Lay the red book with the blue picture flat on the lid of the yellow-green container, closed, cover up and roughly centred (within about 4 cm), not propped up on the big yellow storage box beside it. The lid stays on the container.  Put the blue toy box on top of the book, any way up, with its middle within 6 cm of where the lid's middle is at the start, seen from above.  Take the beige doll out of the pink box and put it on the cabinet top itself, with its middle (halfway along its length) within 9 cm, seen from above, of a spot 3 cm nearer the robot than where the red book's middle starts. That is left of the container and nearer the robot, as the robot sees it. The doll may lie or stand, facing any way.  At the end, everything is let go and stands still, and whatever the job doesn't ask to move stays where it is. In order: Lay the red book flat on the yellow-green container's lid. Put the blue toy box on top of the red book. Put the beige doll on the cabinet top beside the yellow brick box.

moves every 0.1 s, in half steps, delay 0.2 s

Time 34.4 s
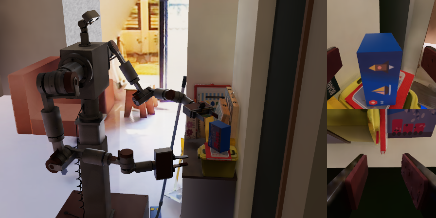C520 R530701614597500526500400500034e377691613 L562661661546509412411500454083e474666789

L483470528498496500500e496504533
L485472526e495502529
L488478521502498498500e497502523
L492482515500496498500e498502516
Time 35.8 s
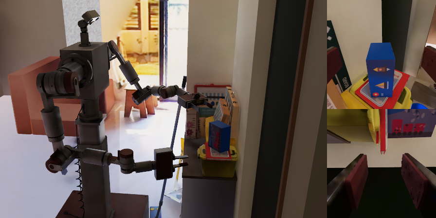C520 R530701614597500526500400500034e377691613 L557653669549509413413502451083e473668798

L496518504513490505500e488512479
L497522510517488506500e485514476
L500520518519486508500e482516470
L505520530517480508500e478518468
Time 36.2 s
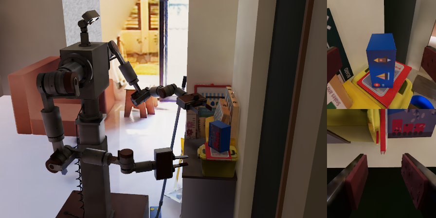C520 R530701614597500526500400500034e377691613 L556657670554520418416504445083e470670795

L509520543517474510500e476520467
L511518559520470512500e474518463
L513514575516464512500e471518461
L510512589514458515500e469518461
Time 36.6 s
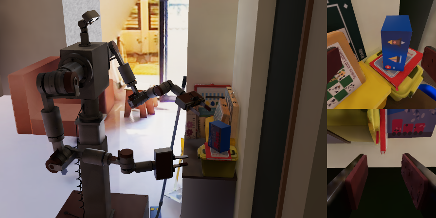C520 R530701614597500526500400500034e377691613 L558661679566535433427506431083e465674788

L506514604512456515500e469516461
L500512617510452517500e467516462
L491512626506448519500e469514459
L479510629504448518500e469512461
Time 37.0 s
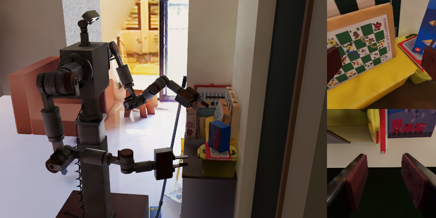C520 R530701614597500526500400500034e377691613 L560663702579548462453506412083e459677780

L465514629502448518500e468512465
L454518626498448520500e470510465
L445518617496450521500e472508467
L440518606496452519500e474506471
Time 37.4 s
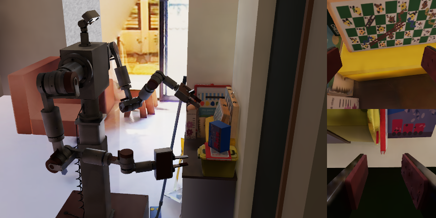C520 R530701614597500526500400500034e377691613 L554666729580560494491503401083e453680772

L438518592496456517500e477504475
L440516575496464515500e479504478
L448514556497472510500e482504484
L460512539497478508500e489502489
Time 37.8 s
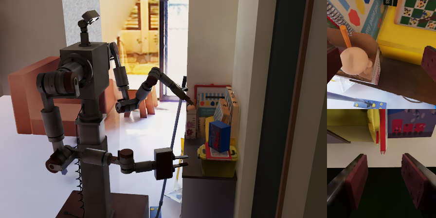C520 R530701614597500526500400500034e377691613 L541669750570569517523501403083e449681767

L476508523499488506500e493500493
L493502507e498500496
hold
hold
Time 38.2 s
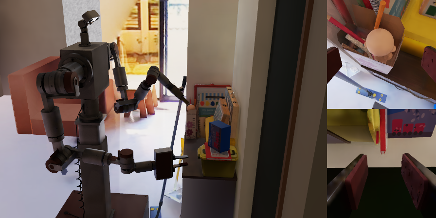C520 R530701614597500526500400500034e377691613 L536671755565572523532501405083e447681765

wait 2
L507508505500500500486
L515516508500500500486
L515516506e522504548
L515518506e527502559
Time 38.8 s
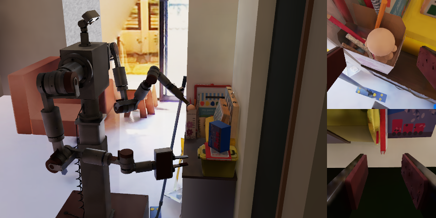C520 R530701614597500526500400500034e377691613 L537672756565573523533501405070e447681767

L517518510
L515514506500500498500
L515516506e514500537
L517520508e521498544
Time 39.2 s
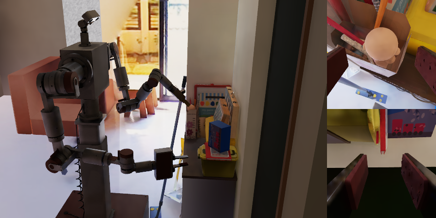C520 R530701614597500526500400500034e377691613 L540676757565572523533500405070e450682775

L515516508
L513514505
L515514504
L515514504e513496527
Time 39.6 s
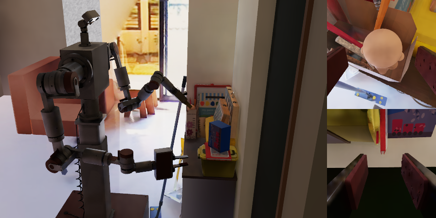C520 R530701614597500526500400500034e377691613 L543680758565572523533500405070e452682781

L509510505e515494528
L509510505
L510512503
L510510503
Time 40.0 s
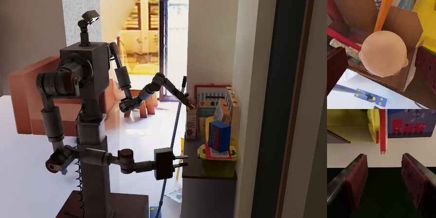C520 R530701614597500526500400500034e377691613 L545683759565572523533500406070e453682784

L508508503
L506508503e510496517
L504508504e510496517
L502502502500500500460
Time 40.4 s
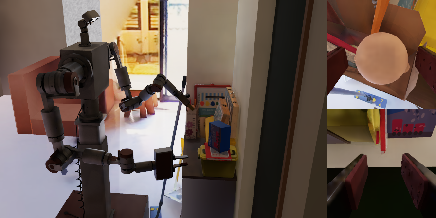C520 R530701614597500526500400500034e377691613 L547685760565573523533500406070e453682786

L500500500500498500460
L500500500500500500460
L502500500500500500462
L500500500500500500462
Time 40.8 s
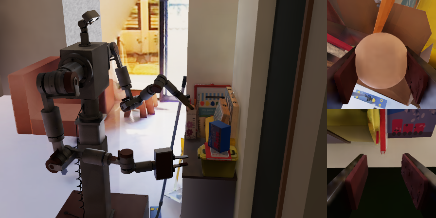C520 R530701614597500526500400500034e377691613 L547685760565572523534500406039e454681787

L500500500500500500462
L500488500
L500476500
L500470500
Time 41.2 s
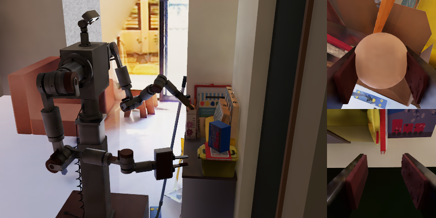C520 R530701614597500526500400500034e377691613 L548685760565573523533500406039e454681787

L500478500
L502490500
hold
hold
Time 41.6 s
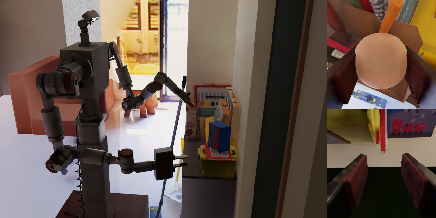C520 R530701614597500526500400500034e377691613 L548680761565572523534500406039e457680786

hold
L500488500
L500476500
L500472498
L500472498
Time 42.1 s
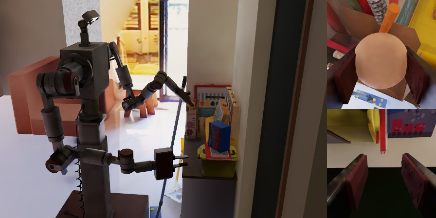C520 R530701614597500526500400500034e377691613 L548678760565572523533500406039e458679785

L500470500
L502470500e527482503
L502472500e527482505
L500470502
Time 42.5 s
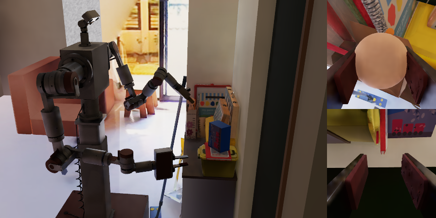C520 R530701614597500526500400500034e377691613 L548672760565573523533500406039e461676784

L500482500
L502482500
L500476500
L500470500
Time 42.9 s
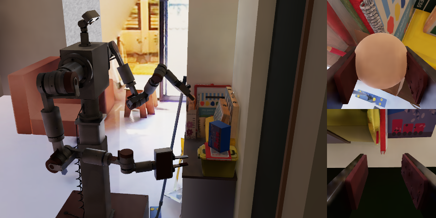C520 R530701614597500526500400500034e377691613 L548667761565572524534500406039e465673784

L500470500
L502472498e525480503
L502472500e527478505
L500470502
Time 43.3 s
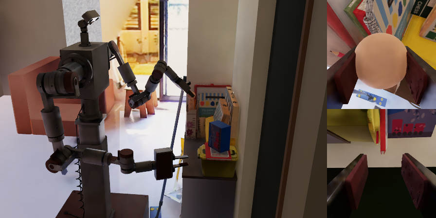C520 R530701614597500526500400500034e377691613 L548661760565573523533500406039e469670783

L500470500
L500482500
L500482500
L500476500
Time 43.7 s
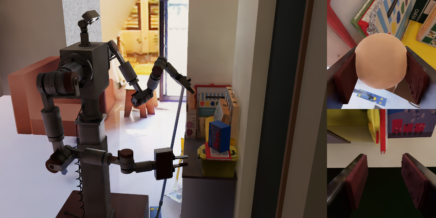C520 R530701614597500526500400500034e377691613 L548656760565572524534500406039e473667782

L502470498
L502470500
L500470500e522476501
L500472500e523476503
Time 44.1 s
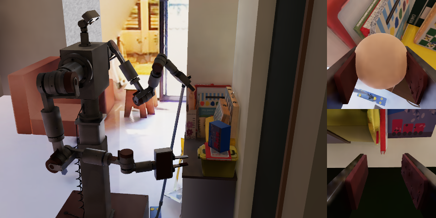C520 R530701614597500526500400500034e377691613 L548651760565572523534500406039e476663781

L502470500
L500470500
L500482500
L500482498
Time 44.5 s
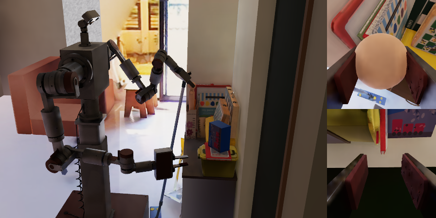C520 R530701614597500526500400500034e377691613 L548645760565572524534500406039e480659780

L500476496
L502472496
L502472498
L500470498
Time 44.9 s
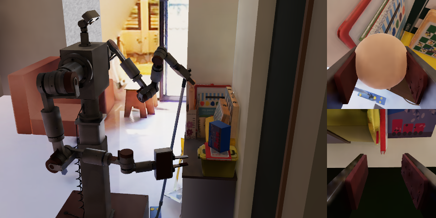C520 R530701614597500526500400500034e377691613 L548640760565572523534500406039e483655779

L500470496
L500470496
L500472496
L499474492
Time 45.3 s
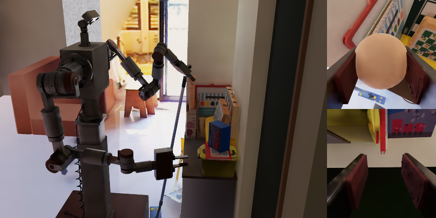C520 R530701614597500526500400500034e377691613 L548634759565572523534500406039e486651776

L500474486e515472494
L500476484e515472494
L498476486
L498476484
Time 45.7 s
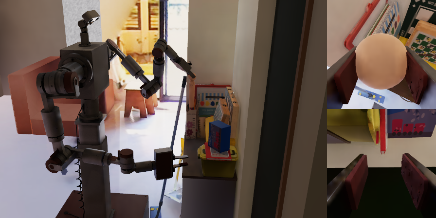C520 R530701614597500526500400500034e377691613 L548629757565572523533500406039e488646774

L498474484
L498474484
L498476484
L499486490
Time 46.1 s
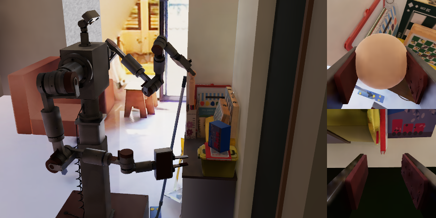C520 R530701614597500526500400500034e377691613 L547624754565572523534500406039e490642772

L500496496e507492505
Le505496509
hold
hold
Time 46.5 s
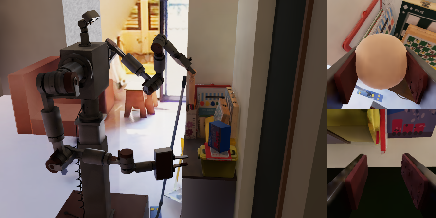C520 R530701614597500526500400500034e377691613 L547622752565572523533500406039e491639770

hold
L505506491e498504498
L516526466502506500490e491516493
L528554430504514500490e480532486
L535582399504518500490e470544481
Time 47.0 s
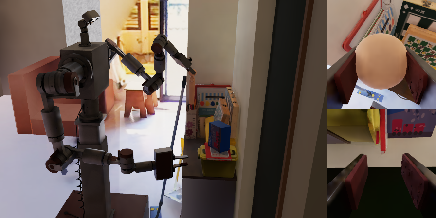C520 R530701614597500526500400500034e377691613 L548624749566572523532501405039e490641770

L530606374504524500490e461552476
L520626357504528500490e455558473
L504638346502530500490e451558474
L486642347498530502490e449554474
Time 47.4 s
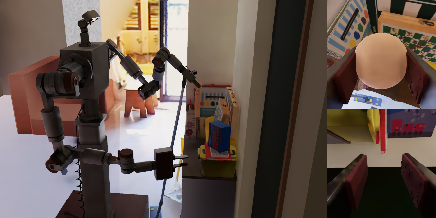C520 R530701614597500526500400500034e377691613 L555645724569571514516503401039e483650766

L471636358496528504490e449548474
L464620379496524504490e455540479
L465592407496518502490e464530484
L475554444498512502490e479518490
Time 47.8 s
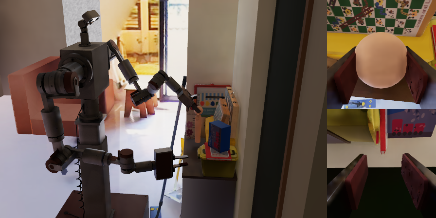C520 R530701614597500526500400500034e377691613 L551673694569572498495502400039e474660761

L490522479e492506497
L498504496
hold
hold
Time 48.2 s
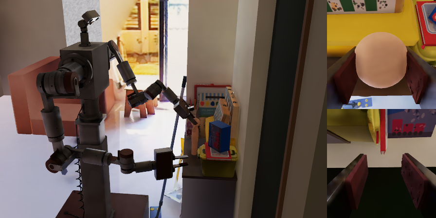C520 R530701614597500526500400500034e377691613 L547681687568573494490501400039e470663759

hold
L500506500
L500510500
L500510498
L500510498
L500508500
L500508500
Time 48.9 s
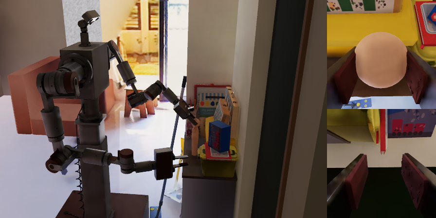C520 R530701614597500526500400500034e377691613 L547682686568573494490501401039e470663759

L500506500
L500506500
L500506500
L500506500
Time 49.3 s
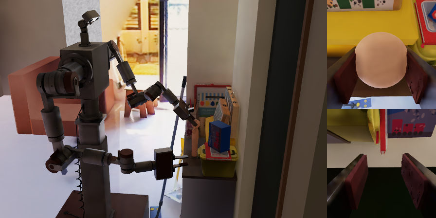C520 R530701614597500526500400500034e377691613 L547683686568573493490501401039e470664760

hold
L500504500
L500504500
L500504500
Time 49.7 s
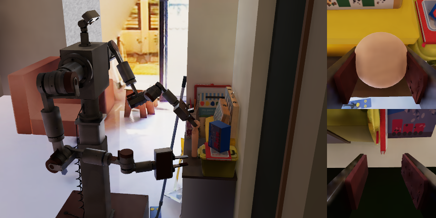C520 R530701614597500526500400500034e377691613 L547684686568573493490501401039e469664760

L500506500
L500506500
L500504500
L500504500
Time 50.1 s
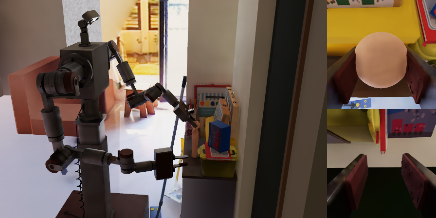C520 R530701614597500526500400500034e377691613 L547685686568573493490501401039e469664760

L500506500
L500504500500500500540
L500500500500500500540
L500500500500500500537
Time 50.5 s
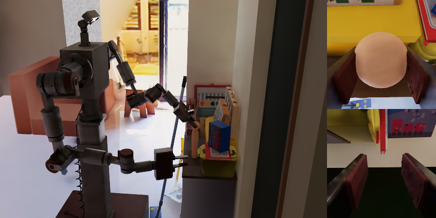C520 R530701614597500526500400500034e377691613 L547686686568573493490501401046e469665760

L500500500500500500513
hold
hold
hold
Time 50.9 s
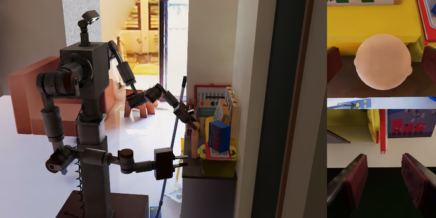C520 R530701614597500526500400500034e377691613 L547686686568573493490501401083e470664760

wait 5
L494468501e509488495
L478398501e532460484
L462350502e549436474
L464376502e540444477
L484444502e517474490
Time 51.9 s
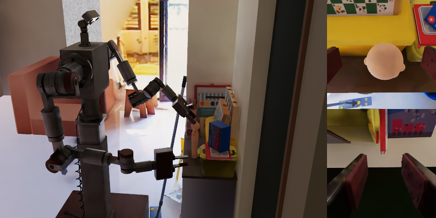C520 R530701614597500526500400500034e377691613 L543668687568573494490501400083e473660758

L496490500
hold
hold
hold
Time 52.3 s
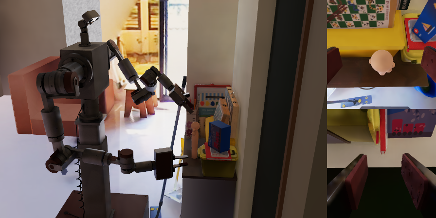C520 R530701614597500526500400500034e377691613 L541660687569572493490500401083e477654756

hold
hold
hold
hold
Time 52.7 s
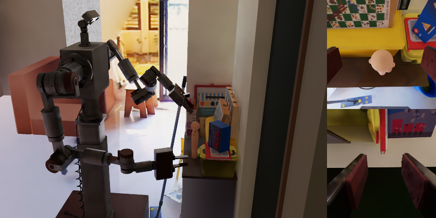C520 R530701614597500526500400500034e377691613 L541661687569572493490500401083e477654756

hold
hold
hold
hold
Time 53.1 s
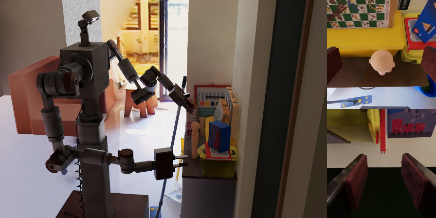C520 R530701614597500526500400500034e377691613 L541661687569572493490500401083e477654756

hold
hold
hold
hold
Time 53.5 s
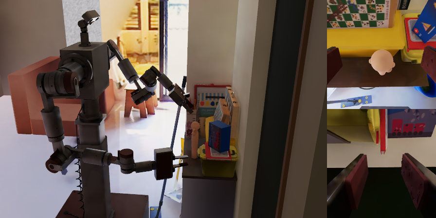C520 R530701614597500526500400500034e377691613 L541661687569572493490500401083e477654756

done
